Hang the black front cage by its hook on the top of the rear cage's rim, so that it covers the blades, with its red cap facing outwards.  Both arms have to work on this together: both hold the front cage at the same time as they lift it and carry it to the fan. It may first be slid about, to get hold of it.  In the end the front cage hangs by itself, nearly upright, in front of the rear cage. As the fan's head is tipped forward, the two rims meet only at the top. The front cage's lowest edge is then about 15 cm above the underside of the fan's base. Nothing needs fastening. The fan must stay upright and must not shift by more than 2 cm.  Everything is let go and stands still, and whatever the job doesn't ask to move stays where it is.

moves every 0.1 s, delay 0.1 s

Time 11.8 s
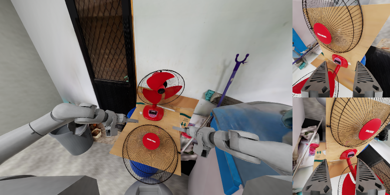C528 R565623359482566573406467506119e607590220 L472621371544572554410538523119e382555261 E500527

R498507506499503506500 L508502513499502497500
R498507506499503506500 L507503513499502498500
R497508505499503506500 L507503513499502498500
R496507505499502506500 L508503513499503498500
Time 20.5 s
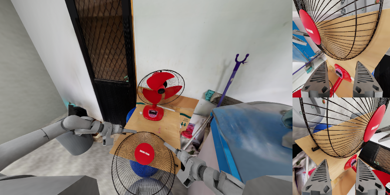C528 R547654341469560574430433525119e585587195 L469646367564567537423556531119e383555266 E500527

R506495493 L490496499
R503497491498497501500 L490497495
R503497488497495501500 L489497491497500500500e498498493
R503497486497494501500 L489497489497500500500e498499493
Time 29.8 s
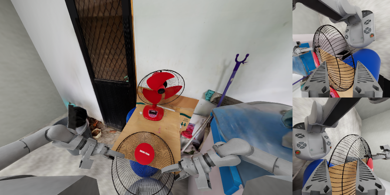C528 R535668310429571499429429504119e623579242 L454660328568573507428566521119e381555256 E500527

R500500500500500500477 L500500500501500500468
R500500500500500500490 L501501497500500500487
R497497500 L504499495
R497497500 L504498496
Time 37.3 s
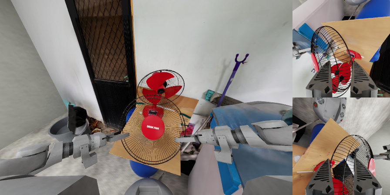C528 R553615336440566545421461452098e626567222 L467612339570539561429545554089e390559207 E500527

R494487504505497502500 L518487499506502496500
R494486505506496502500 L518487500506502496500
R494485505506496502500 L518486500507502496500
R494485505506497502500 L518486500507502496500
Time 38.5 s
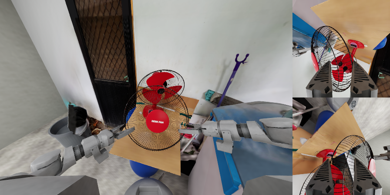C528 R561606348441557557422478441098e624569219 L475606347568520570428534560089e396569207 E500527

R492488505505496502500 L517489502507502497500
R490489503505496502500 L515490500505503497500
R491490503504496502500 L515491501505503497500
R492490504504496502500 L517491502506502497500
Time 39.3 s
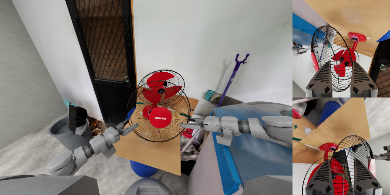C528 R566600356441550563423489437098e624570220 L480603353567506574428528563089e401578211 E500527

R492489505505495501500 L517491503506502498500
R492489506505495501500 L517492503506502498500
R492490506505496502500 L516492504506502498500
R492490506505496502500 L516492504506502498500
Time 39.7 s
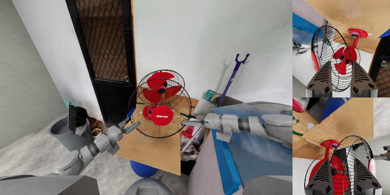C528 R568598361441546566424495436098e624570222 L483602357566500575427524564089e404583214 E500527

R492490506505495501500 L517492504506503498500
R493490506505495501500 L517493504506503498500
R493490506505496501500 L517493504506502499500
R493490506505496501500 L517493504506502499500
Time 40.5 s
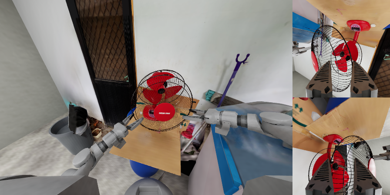C528 R573593370440539570425505434098e625572226 L487600366564488576427518566089e410592222 E500527

R492492507504496500500 L516495505505503499500
R492493507505495500500 L516495506505503499500
R493493507505495500500 L517495506506502500500
R493492507504496501500 L517495505506502500500
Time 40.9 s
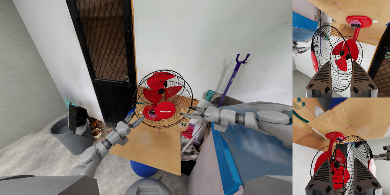C528 R575592375440535572426510433098e625572230 L490600370563483575426515566089e413596228 E500527

R491493504503496501500 L516495503504503500500
R491494504503495500500 L515496504504503500500
R492495506504495500500 L516497505504502500500
R492494508504496500500 L516497506505502500500
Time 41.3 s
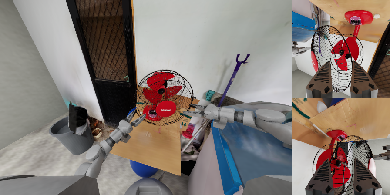C528 R577590380439532573427513433098e626573233 L492599375563478575426512566089e416599233 E500527

R492494508504496500500 L516496507505503500500
R492494508504496500500 L516496507505503500500
R493494508504496499500 L517496507505502500500
R493494508504496499500 L517496507505502500500
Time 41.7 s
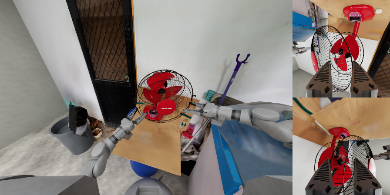C528 R579588385439528574427518434098e626573237 L494599380562474574425509566089e420602239 E500527

R492495504503496500500 L516497504504503500500
R491496505501496500500 L515496505503503500500
R491498507500496500500 L515497507502503501500
R491497508501496500500 L515496508502503501500
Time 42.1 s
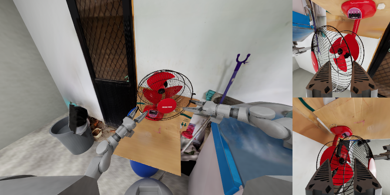C528 R580587390439527575428520434098e626573242 L495598385561471574425508566089e423603245 E500527

R491496508501496500500 L515496508502503501500
R491495509501496500500 L515496508502503500500 B502500495
R491495509501496501500 L515496508502503500500 B502500495
R491495508501496501500 L515496508502503501500e501499516 B502500495
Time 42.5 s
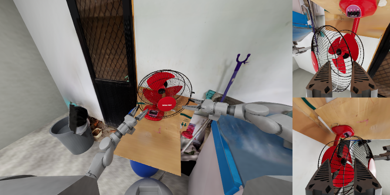C528 R581587396439526575428521434098e627572248 L496598390561470573425507566089e424604251 E500527

R491494505500496500500 L515496505502503501500e500499514 B502500495
R489494504500496500500 L513497504501503501500 B502500495
R488498504500497501500e496505511 L512498504500503501500 B502500494
R489499503500497501500e495506511 L512499504500503501500 B502500494
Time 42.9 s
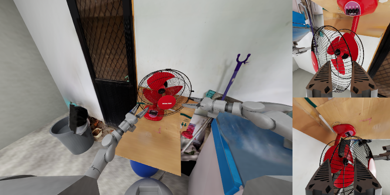C528 R582586401439526575428522434098e627572253 L497597395561469573425506565089e425604256 E500527

R489500502500496501500 L513500503500503500500 B502500494
R489500502499496500500 L513500502501503500500 B502500494
R489499501500497500500 L512498501501503500500 B502500494
R489500500500497500500 L512497500501503501500 B502500494
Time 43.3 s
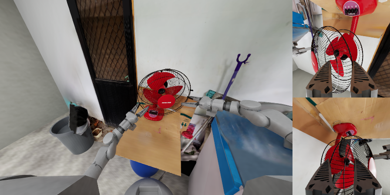C528 R582585404438525575428522434098e626574256 L497598399561470573424507565089e425603259 E500527

R489503500499497500500 L512497500501503501500 B502500494
R489502500499497500500 L512498499501503500500 B502500494
R489502498499497500500 L513499499500504500500 B502500494
R490503497499496500500 L513498498501504501500 B502500494
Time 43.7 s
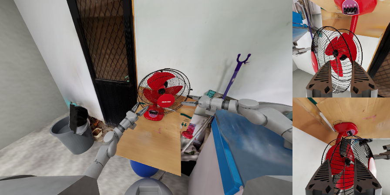C528 R582585406439525575428522434098e625574259 L497597401561469573424507565089e426603261 E500527

R490504497499496500500 L513498497501503501500 B502500493
R489502498500497501500 L512498496501503501500 B502500493
R489502497 L512498497501503501500 B502500493
R489502497499497500500 L512499497501503501500 B502500493
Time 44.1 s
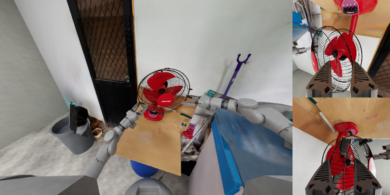C528 R582585408438525575429522434098e625574260 L497597402561469573425506565089e426603263 E500527

R489502497499497500500 L513499496501503500500 B502500493
R490503497499497500500 L513499496501503500500 B502500493
R490504496499497500500 L513498496501503501500 B502500493
R489503496499497500500 L512497496501503501500 B502500492
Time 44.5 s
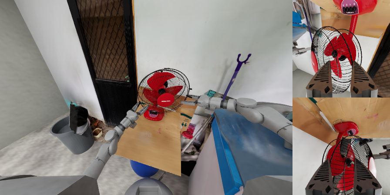C528 R582584409438525575428522434098e624574261 L497597403561469573424507565089e427603264 E500527

R489504496499497500500 L512498496501503501500 B502500492
R489505496499497500500 L512499496500503501500 B502500492
R489505496499497500500 L512499496500503501500 B502500492
R489504496499497500500 L512499496501503501500 B502500492
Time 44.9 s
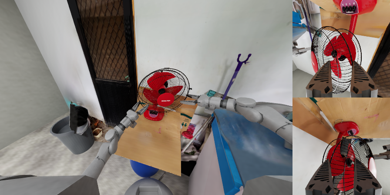C528 R582584410439525575428522434098e624574262 L497597404561469573424507565089e427603265 E500527

R489504496499497501500 L512498497501503501500 B502500492
R490504496499497501500 L513498496501503501500 B502500492
R490504495499496500500 L513499495501503501500 B502500492
R489504494499496500500 L512500494501503501500 B502500492
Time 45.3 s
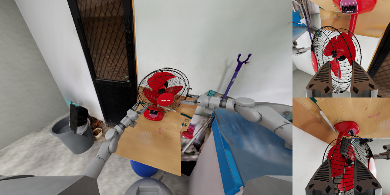C528 R582585411438525575428522434098e624575263 L497597405561469573424507565089e427602266 E500527

R489502494499497500500 L512499494501503501500 B502500492
R489503494 L512499494501503501500 B502500491
R489503494500497500500 L512499494501503501500 B502500492
R489502493500497500500 L512499493501503501500 B502500495
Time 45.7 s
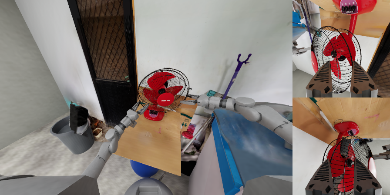C528 R582585411438525575429522434098e624574264 L497597405561469573424507565089e427602266 E500527

R489503493499497501500 L512498493501503501500
R489503494499497501500 L512499493501503501500 B502500495
R489502494499497501500 L512499493501503501500 B502500493
R489502494499497500500 L512498493501503501500 B502500493
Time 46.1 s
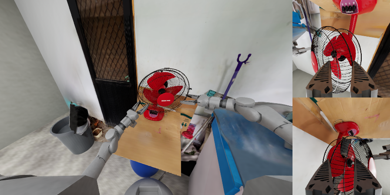C528 R582585411438525575429522434098e624575264 L497597405561469573424507565089e427602266 E500527

R489503494499497500500 L512499493501503501500 B500500493
R488502494499497501500 L512499494501503501500 B499501493
R488502494499497501500 L512499494501503501500
R488502494499497501500 L512499493501503501500 B495502498
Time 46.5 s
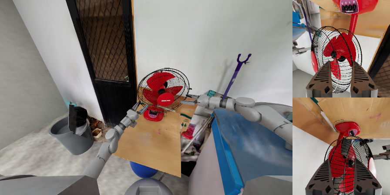C528 R582585411439526575429522434098e624575263 L498597405561469573425507565089e427602266 E500527

R488502494499497501500 L512498493501503501500
R488502494500497501500 L512498493501503501500
R488502494500497501500 L512498493501503501500
R488502493499497500500e502498499 L512498493501503501500
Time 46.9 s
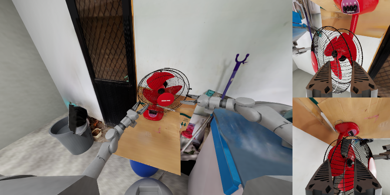C527 R581580411438525575429522433098e623569263 L496592405560469574424507565089e427597265 E500527

R489503493499497500500e502497499 L512499493501503501500 B505499499
R489503493499497501500 L512499493500503501500 B505499498
R488503493499497501500 L512499493500503501500
R488504493499497501500 L511500493501503501500
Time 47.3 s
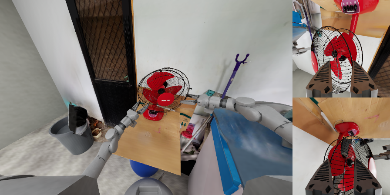C527 R581579411438525575429522434098e624569263 L497592405560469574424507565089e427597265 E500527

R488504493499497501500 L511500493501503501500
R488503493499497501500 L511500494501503501500
R488502494500497501500 L511499494501503501500
R488502494500497500500 L512499494501503501500
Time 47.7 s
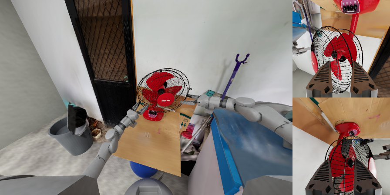C528 R582585411439526575428522434098e624574263 L497597405561469573425507565089e427602266 E500527

R488502494499496500500 L512499493501503501500
R488503493499496500500 L511499493501503501500
R489503493499497501500 L512499493501503501500
R489503493499497501500 L512499493501503501500
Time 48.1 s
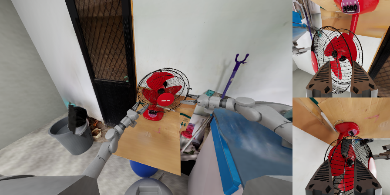C528 R582585411438525575429522434098e624574263 L497597405561469573424507565089e427602266 E500527

R488503493500497500500 L512499493501503501500
R488502493500497500500 L512499493501503501500
R488502493499497501500 L512499493501503501500
R488502493499497501500 L512499493501503501500
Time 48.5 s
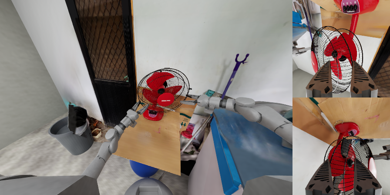C528 R582585411439525575428522434098e624574263 L497597405561469573425507565089e427602266 E500527

R488502493499497501500 L512499493501503501500
R486502498500497501500 L510500498501503501500
R485503501500497501500 L509500502501503501500
R484503503501496500500 L509499503502503501500
R484501502501496500500 L509498502502503500500
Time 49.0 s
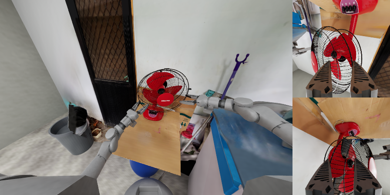C528 R582586413439525575428522434098e623575265 L497598407561470573424506565089e427602268 E500527

R484500501501496501500 L509498502502503500500
R484501500500496501500 L509498501502504501500
R484501499500497501500 L509497500502503501500
R485502498500497500500 L510497499502503501500
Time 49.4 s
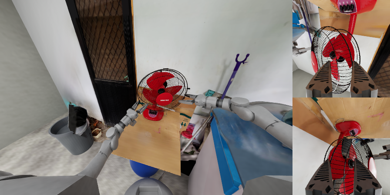C528 R580586415438524575428523434098e622576268 L496598410561468573425505565089e428601272 E500527

R486504498500497500500 L511499498501503501500
R486503499500496500500 L512498498501503501500
R487503499499496500500e501497505 L512498498501503500500
R487501498499497500500e502496503 L512498498501504500500
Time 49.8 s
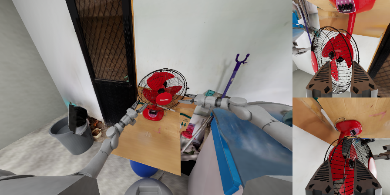C528 R580586417439524575428523434098e621577269 L495598412561468573424505565089e428600274 E500527

R487499497500497501500 L512497498501504501500
R487500497500496501500 L512497497501503501500
R487501497500496501500 L512498496501503501500
R486500496500496500500 L512500496501503501500
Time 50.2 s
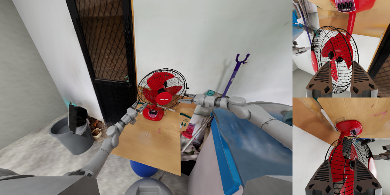C528 R580586419439524575428523434098e621576271 L495598413561468573425505565089e429600276 E500527

R487501496500497500500 L512499497501503501500
R487503496499497500500 L513499497501503501500
R487503496499497501500 L512499497501503501500
R487503496499496501500 L512499496501503501500
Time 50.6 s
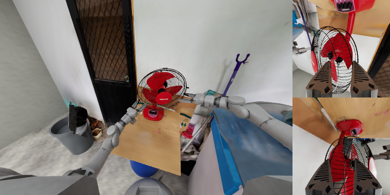C528 R580585420439524575428523434098e621576272 L495598414561468573425505565089e429599277 E500527

R487504496499496500500e501497502 L512499496500503501500
R487502497500497500500e502496502 L512499496501503501500
R487500496500497501500 L512498497501503501500e498496506
R487500496500496501500 L512498497501503501500e497496506
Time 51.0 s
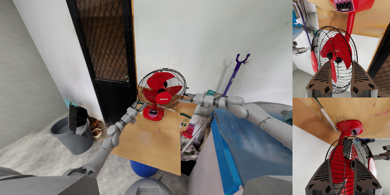C528 R580586421439524575428523434099e621575273 L495598415561468573424505565089e429599278 E500527

R486501496500496501500 L511498496501503501500
R486501495500496500500 L511499495501503501500
R487501494500497500500 L512500494501503501500
R487502493500497500500 L512499494500504501500
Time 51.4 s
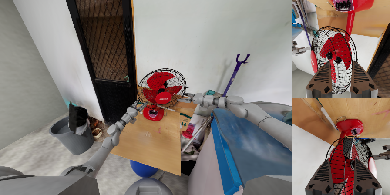C528 R580586421439524575428523434099e620575273 L495598416560468573424505565089e429598280 E500527

R487502493499497500500 L513499494500504501500
R487501493499496501500 L513499493501503501500
R487501494499496501500 L513499493501503501500
R487502494500496501500 L513499493501503501500
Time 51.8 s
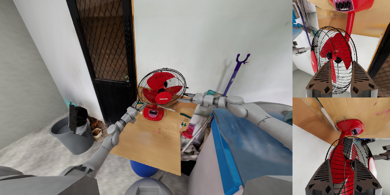C528 R580586421439524575428523434099e621575273 L495598416561468573425505565089e428598280 E500527

R487502494500497501500 L513500493501503501500
R488503493499497500500 L513500493501503501500
R488503493499497500500 L513500493500503501500
R488502493499497500500 L513500494500503501500
